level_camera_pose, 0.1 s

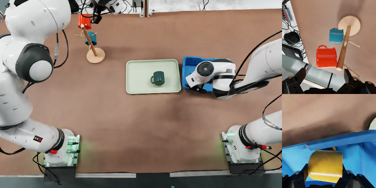R 362 984 478, 26 93 28, -91 14 38, 73. L -292 697 746, -64 75 17, 9 30 -95, 89. Camera 1043, -2 93 37, 100 2 0
R591746369526593528409514538073 L427674437436575517509530405089

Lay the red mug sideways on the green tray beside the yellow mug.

R591746369527592528409514539032
